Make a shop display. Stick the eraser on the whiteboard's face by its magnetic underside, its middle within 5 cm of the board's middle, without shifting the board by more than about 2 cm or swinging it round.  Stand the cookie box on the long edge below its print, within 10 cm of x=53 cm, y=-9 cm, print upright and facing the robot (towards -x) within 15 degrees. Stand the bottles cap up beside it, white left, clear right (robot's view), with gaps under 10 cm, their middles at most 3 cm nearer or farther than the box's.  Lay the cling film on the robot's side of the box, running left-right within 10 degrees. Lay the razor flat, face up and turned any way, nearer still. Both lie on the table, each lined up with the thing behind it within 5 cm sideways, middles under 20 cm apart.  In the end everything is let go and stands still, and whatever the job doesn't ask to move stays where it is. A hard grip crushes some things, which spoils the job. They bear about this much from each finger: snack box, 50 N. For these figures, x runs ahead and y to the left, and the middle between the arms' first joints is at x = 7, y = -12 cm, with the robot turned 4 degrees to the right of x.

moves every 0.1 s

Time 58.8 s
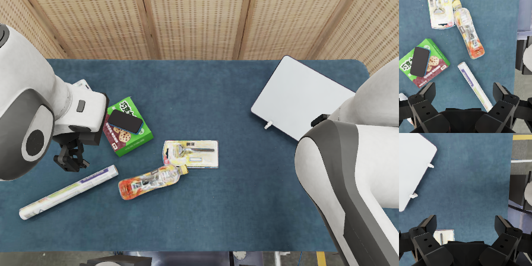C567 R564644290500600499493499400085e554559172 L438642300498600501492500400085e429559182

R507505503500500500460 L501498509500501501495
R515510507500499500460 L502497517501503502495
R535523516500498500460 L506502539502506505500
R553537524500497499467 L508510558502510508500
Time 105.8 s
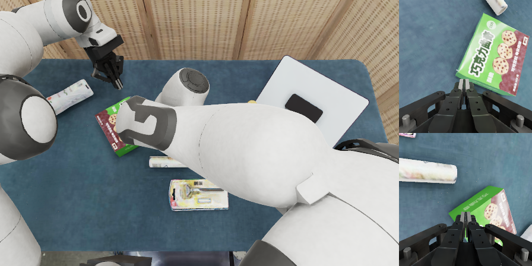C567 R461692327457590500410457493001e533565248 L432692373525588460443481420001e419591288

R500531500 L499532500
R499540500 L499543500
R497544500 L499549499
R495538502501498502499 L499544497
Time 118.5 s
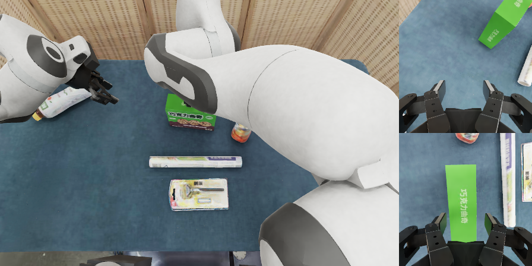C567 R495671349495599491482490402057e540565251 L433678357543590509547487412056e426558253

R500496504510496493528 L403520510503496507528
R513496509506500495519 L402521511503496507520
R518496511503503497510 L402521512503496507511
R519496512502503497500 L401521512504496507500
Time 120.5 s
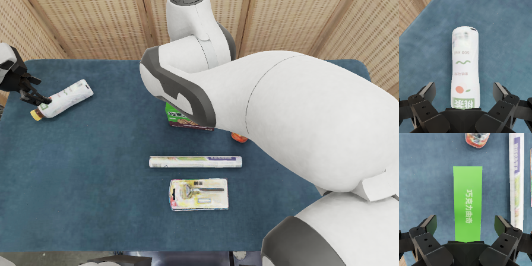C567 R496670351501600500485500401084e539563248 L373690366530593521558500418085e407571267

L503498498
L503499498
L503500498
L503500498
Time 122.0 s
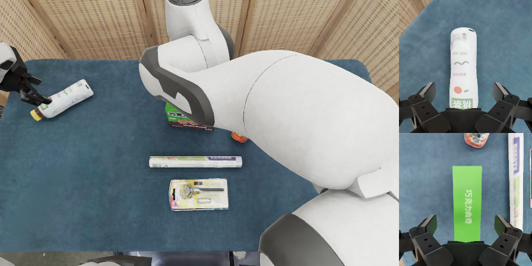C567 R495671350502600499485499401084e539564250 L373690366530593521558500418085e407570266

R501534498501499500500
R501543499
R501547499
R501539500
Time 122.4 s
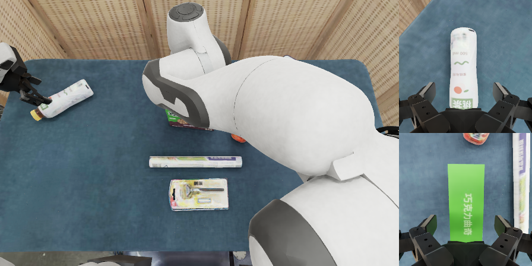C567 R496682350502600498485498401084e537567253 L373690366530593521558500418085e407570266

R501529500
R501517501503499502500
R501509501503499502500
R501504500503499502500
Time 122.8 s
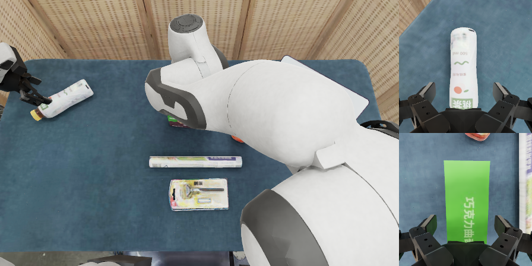C567 R496688350502600497485498401084e536569255 L373690366530593521558500418085e407570266

R501503500503499502500
R501503500503499502500
R501503499
R501503499
R501503499
R502503498502499501465
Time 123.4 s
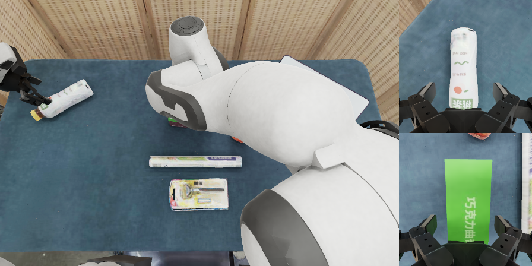C567 R495689350502600499485499401083e536569255 L373690366530593521558500418085e407570266

R502501498501499501465
R502499498500499501468
R501497499500499500478
R501496499500500500487
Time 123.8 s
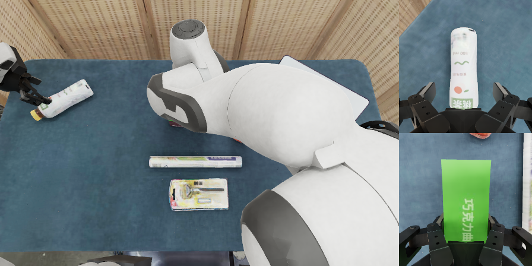C567 R496689350501600500486500401052e536569255 L373690366530593521558500418085e407570266

R501497500
R501493500
R501488500
R501475498500499500500
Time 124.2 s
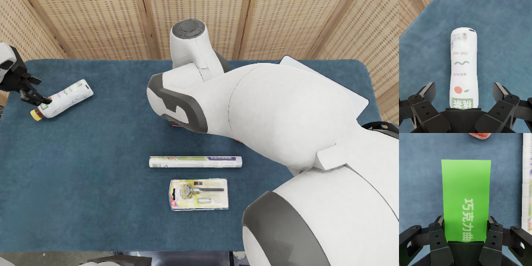C567 R496688350501600500486501401050e537568254 L373690366530593521558500418085e407570266

R502463495
R506459481499495500500
R510459469498492500500
R513477461498490499500
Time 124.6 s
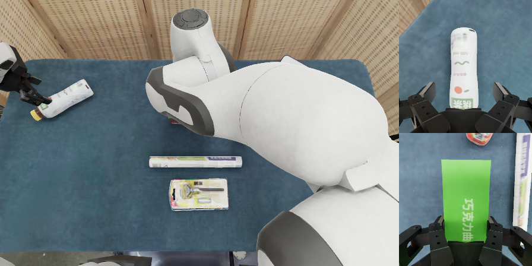C567 R496680349500600502490502400050e539564250 L373690366530593521558500418085e407570266

R513494457498490499500
R509511466498493499500
R505522478499496499500
R501521491
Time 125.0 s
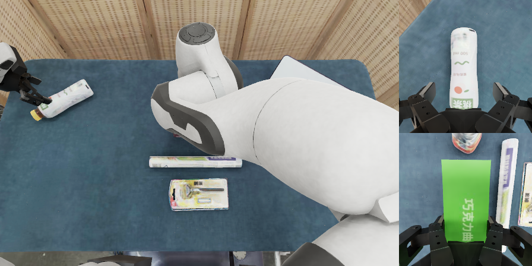C567 R500680338501600500498500400050e542560243 L373690366530593521558500418085e407570266

R499517498
R497509503
R496505505
R496502506
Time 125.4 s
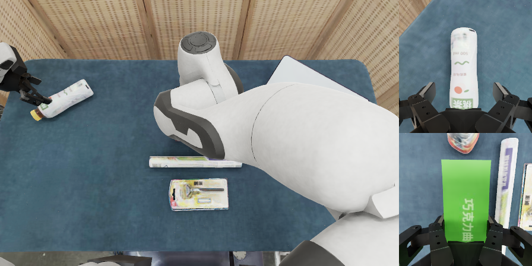C567 R501684336501600499499499400050e541560244 L373690366530593521558500418085e407570266

R496501506
R496501506
R496501506
R496501506
R496501505
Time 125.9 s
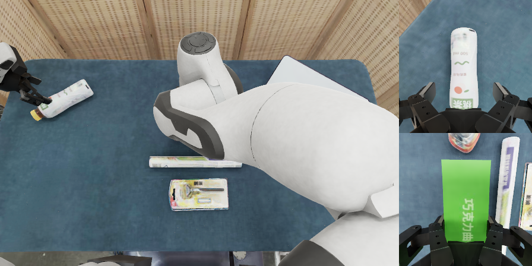C567 R500684336501600500499500400050e541560244 L373690366530593521558500418085e407570266

R497501505
R498500505
R499500504
hold
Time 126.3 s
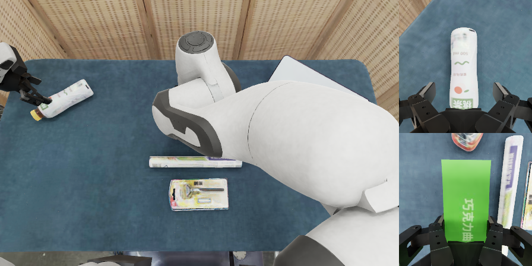C567 R499684338501600500500500400050e541561245 L373690366530593521558500418085e407570266

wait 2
R501499498
R501499498
R501499498
R501499498
R501499498
R501499498
R501499498
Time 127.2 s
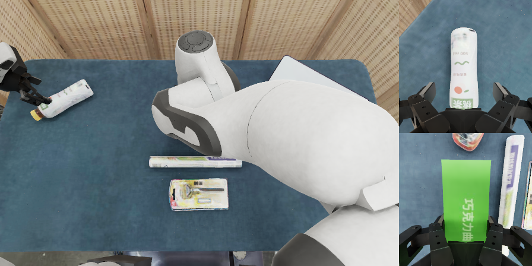C567 R499685338501600501499501400050e541561245 L373690366530593521558500418085e407570266

R501503498 L502506502
R501506498 L503511503
R501509498 L509527507
R501512498 L513541510
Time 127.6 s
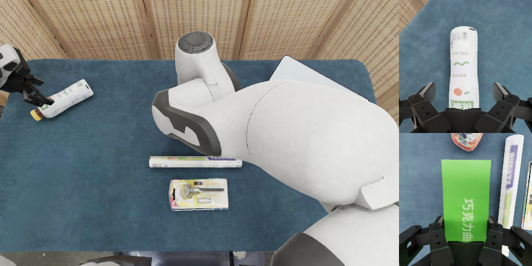C567 R499685338501600500499500400050e540561245 L374693366529593521558500418085e407572268

R501511499 L516549513
R500508500 L517552514
R500506501501500501535 L513543513
R499504502501500501535 L508531513
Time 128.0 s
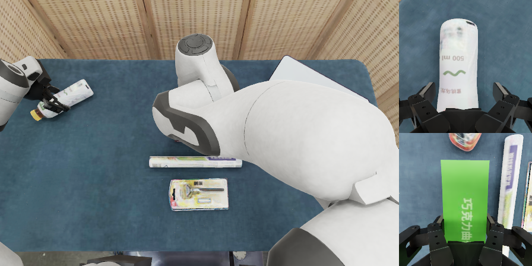C567 R500687337502600499499499400057e540562246 L380708368529594520559499419085e406578274

R499503502501500501532 L502517512
R499504502501500501524 L498508512503501499500
R499504501501500501515 L497502510503501499500
R500504501501500501506 L497500509503502499500
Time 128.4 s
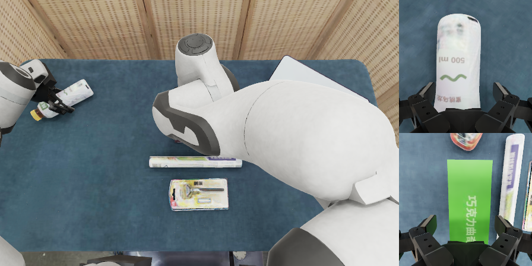C567 R499687337502600499499500400085e540562246 L381712369529594520560499420085e406580276

R500503500 L497499508502502499500
R501501499 L498499508502502499500
R501492498 L498500508502502499500
R501484498 L498500507
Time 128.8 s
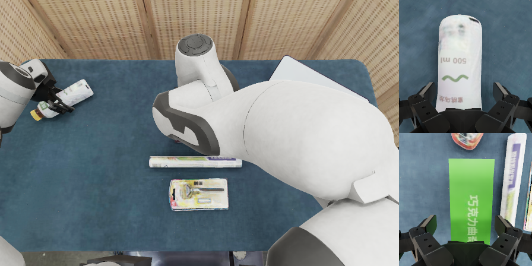C567 R499687338501600500499500400085e540562246 L381712369529593521559499419085e406580276

R505468498 L499500506502502499460
R509453497 L499501504501501499460
R526441496 L500500502501501499460
R541434495 L500500500500500499460
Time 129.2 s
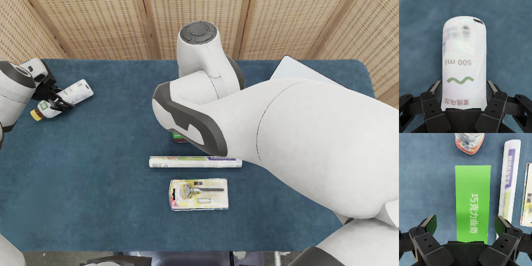C567 R500679339501600502498502400085e542559242 L380712371529593522558501419063e405582277

R555434494 L501499499500500499460
R563438492497498500500 L501500499500500499460
R553452490497497500500 L501494499500500499460
R541465488497497500500 L501489499500500500460
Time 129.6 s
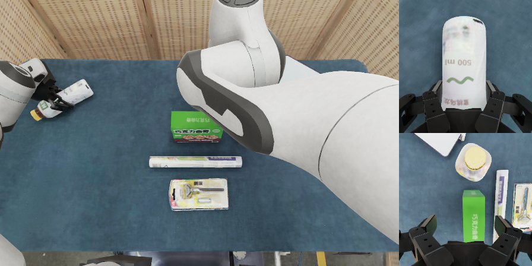C567 R518659341501600502496502400085e549554232 L380712371530593522558501419059e405581277

R522481487497497500500 L501475499499499499490
R510492487497497500500 L502461498
R504498487497496500500 L511450495494493495490
R503500487497496500500 L518443490490487493490
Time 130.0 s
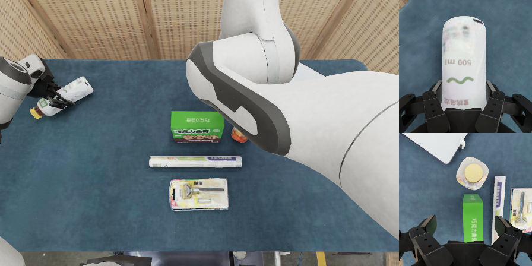C567 R521656340501600502496502400085e551553230 L382709372532592521559498419059e405580276

R502499488497496500500 L532446482481479488490
R502498489497497500500 L543452476475473486490
R502498490498498500500 L552461472468469485490
R501497493 L556466470465467485490
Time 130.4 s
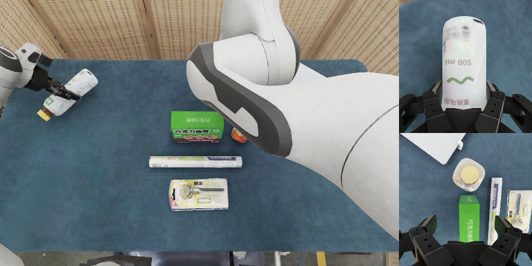C567 R522656338502600500498500400085e551553229 L395696367546588509574467441059e410575273

R500498495 L557470468462467486490
R500499498 L556471468460467488490
L555472468458467490490
L556471470457468491490
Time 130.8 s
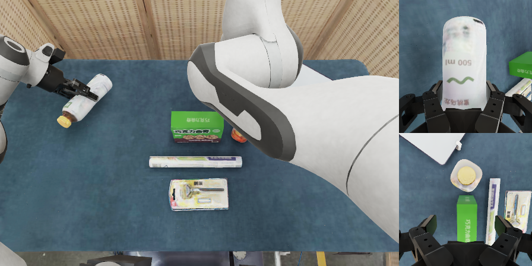C567 R522655337501600500499500400085e552553228 L413691359559580491579440484059e413573273

L557472471456469493490
L557472472454470494490
L557474473453472496490
L557476473452474498490
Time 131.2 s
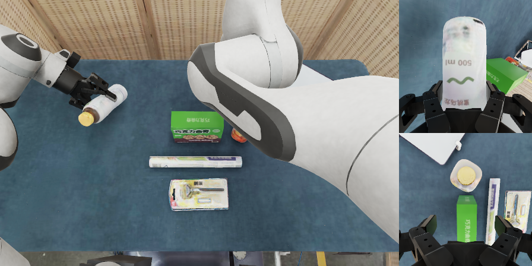C567 R522655337501600500499500400085e552553228 L431686351570567476571438534059e416573274

L557480473450476500490
L557483473449478501490
L557487474448481503490
L556489474448483504490
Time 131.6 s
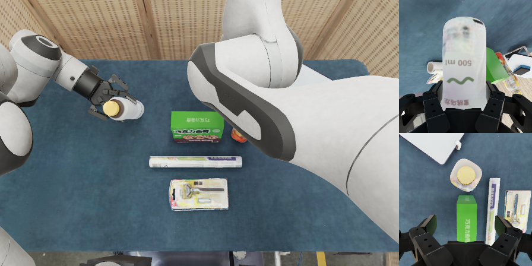C567 R522655337501600500499500400085e552553228 L447683344577553463561460568059e420575276

L548496478454487505490
L539502482461490505490
L524510488473493504490
L513516493482496503490
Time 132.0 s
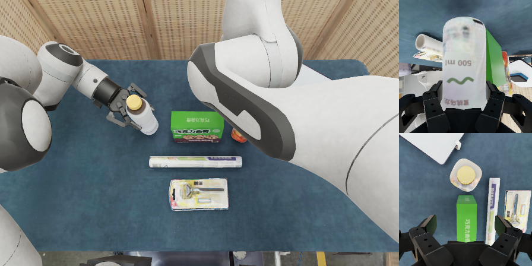C567 R522656337501600500499500400085e552553228 L460686338580539454553492585059e423580281

L505513496488498503490
L501509498492499503490
L501502500494499502490
L501496500495499502490
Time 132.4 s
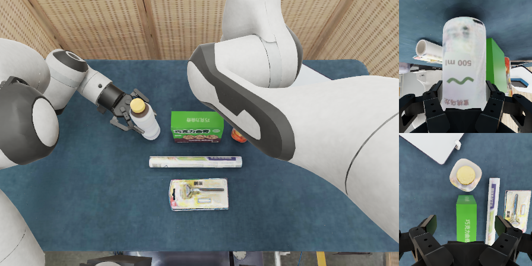C567 R522656337501600500499500400085e552553228 L461691337580537453552496585059e422583284

L501493500496499503490
L500491499496499503490
L501491499496499503490
L501491498496499503490
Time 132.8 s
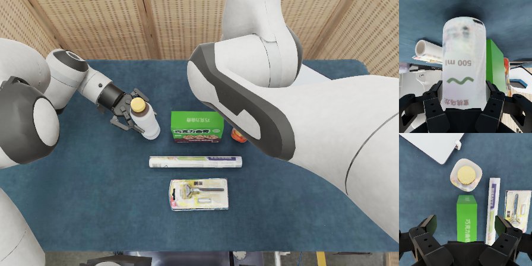C567 R522655337501600500499500400085e552553228 L461692338580537453551498586059e422584284

L501491498497500502490
L501492497
L500493497
L499495497
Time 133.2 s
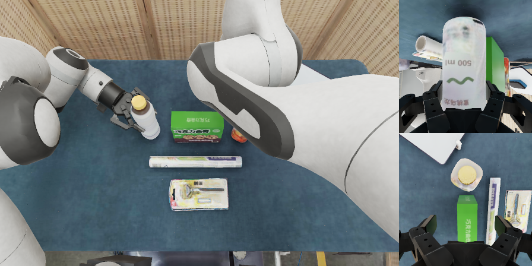C567 R522656337501600500499500400085e552553228 L461690338580537452551500586059e423583284

L499498497
L499500497
L499501497
L500502497
L500502497
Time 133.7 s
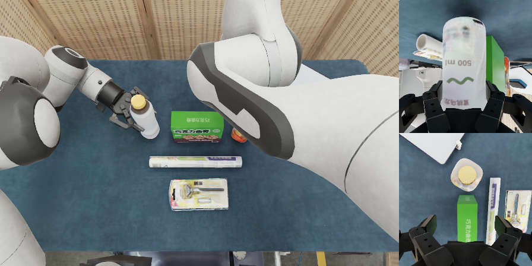C567 R522656337501600500499500400085e552553228 L461689338580537452551501586059e423583283

L500501497
L500501498
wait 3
L500504500
L500507500
L500511500
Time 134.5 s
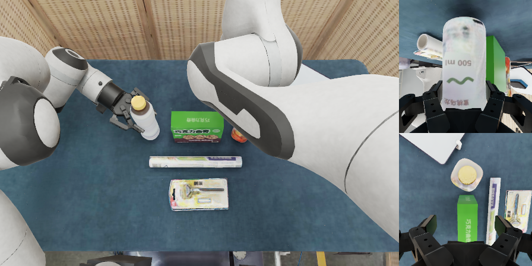C567 R522656337501600500499500400085e552553228 L461689337580536452551501586059e423582283

L499514501
L499514501
L499513502
L499511503501500500526
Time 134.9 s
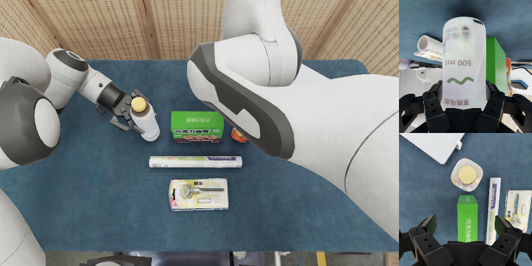C567 R522656337501600500499500400085e552553228 L461690337580536452551501586059e423583284

L499510503501500500526
L499510503501500500526
L500510503500500500520
L500510503500500500511
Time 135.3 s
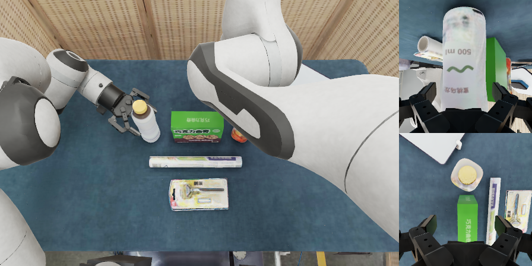C567 R522656337501600500499500400085e552553228 L461691337580536452551501586084e423583284

L500510503
L498508505
L497505506
L490497509
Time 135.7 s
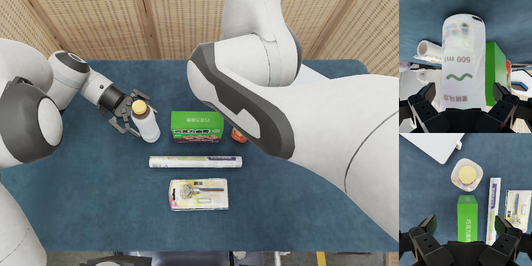C567 R522656337501600500499500400085e552553228 L461693337580536452551501586085e423584285

L483491512
L470481517
L459473520
L444465518
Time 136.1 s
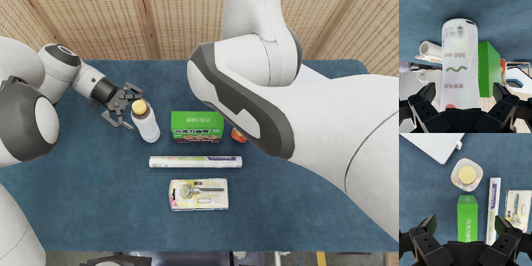C567 R522656337501600500499500400085e552553228 L454689342580537454551498586085e420585285

L434460516
L428458510497501501500
L426457505497501501500
L439466502496501501500
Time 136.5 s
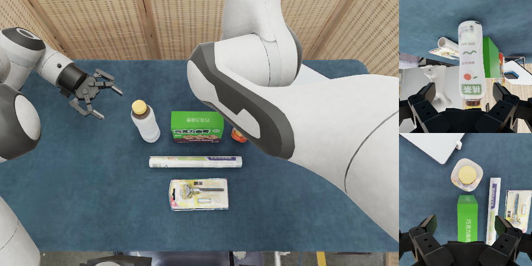C567 R522656337501600500499500400085e552553228 L434677346581537454550497586085e414586284

L454474501496501501500
L474485500496501501500
L488493500496502501500
L496497499496502501500
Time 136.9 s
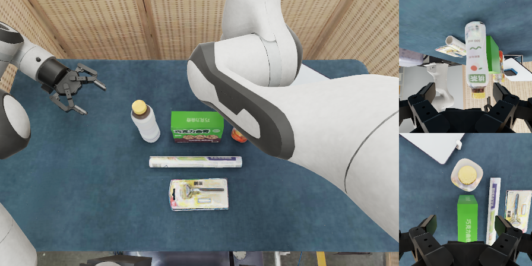C567 R522656337501600500499500400085e552553228 L425672347581537455550497587085e410587283

L498498498496502501500
L498497498496502501500
L498496497496502501500
L498496498497501501500
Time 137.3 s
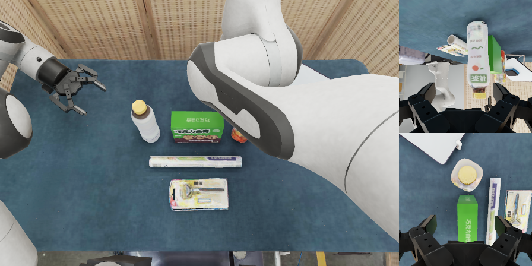C567 R522656337501600500499500400085e552553228 L425672346580536453551499586085e410588284

L499497499
hold
hold
hold
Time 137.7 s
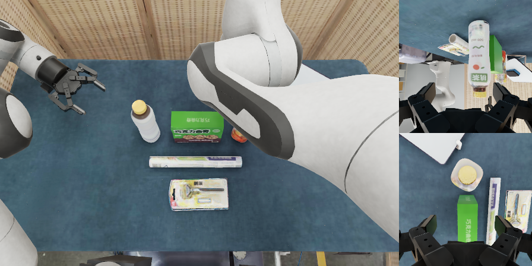C567 R522656337501600500499500400085e552553228 L425672346580537452551501586085e410588284

hold
hold
hold
hold
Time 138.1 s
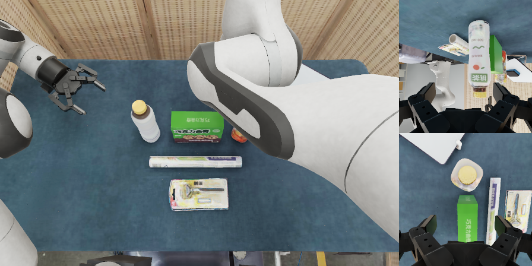C567 R522656337501600500499500400085e552553228 L425672346580536452551501586085e410588284

hold
hold
hold
hold
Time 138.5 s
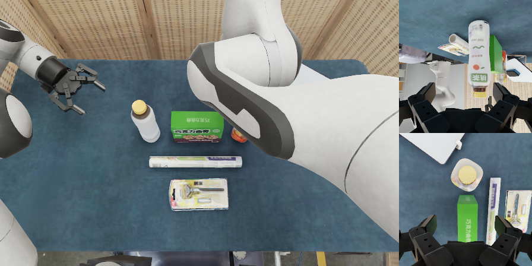C567 R522656337501600500499500400085e552553228 L425672346580536452551501586085e410588284

hold
hold
hold
hold
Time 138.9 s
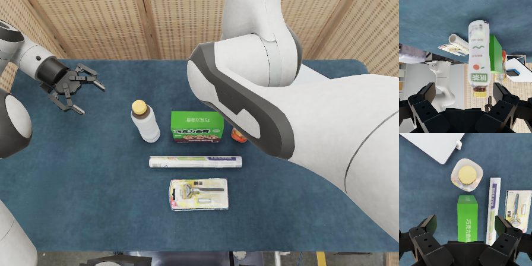C567 R522656337501600500499500400085e552553228 L425672346580536452551501586085e409588284

done
